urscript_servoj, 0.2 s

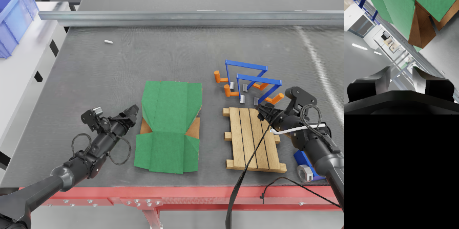R joints -10 74 -52 -2 26 31, 364 -366 155, 69 -13 -71, 50 80 34, 52. L joints -23 97 -47 9 -36 -54, 432 84 162, 85 -49 -17, 23 65 -73, 38. Camera 0 -9 746, 57 -5 -82, -10 -99 -1
servoj([-0.1790, 1.2944, -0.9102, -0.0352, 0.4564, 0.5427]) # right
rq_move(93) # right
servoj([-0.4011, 1.6991, -0.8199, 0.1641, -0.6299, -0.9364]) # left
rq_move(136) # left

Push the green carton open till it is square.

servoj([-0.0308, 1.4207, -0.9630, -0.0840, 0.2512, 0.7635]) # right
rq_move(92) # right
servoj([-0.6028, 1.6370, -0.6613, -0.1613, -0.6661, -0.5435]) # left
rq_move(144) # left
